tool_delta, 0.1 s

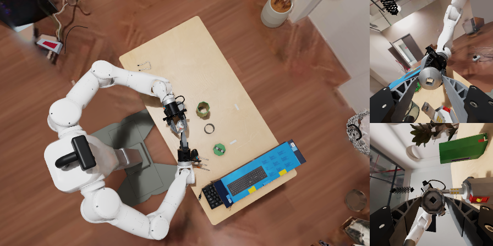R -16 1258 123, -5 -19 98, -9 98 19, 52. L -18 1256 137, 40 17 -90, -83 48 -28, 52. Camera 1407, 0 99 14, 100 0 0

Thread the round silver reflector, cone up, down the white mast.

R500500500500500500486 L500500500500500500486
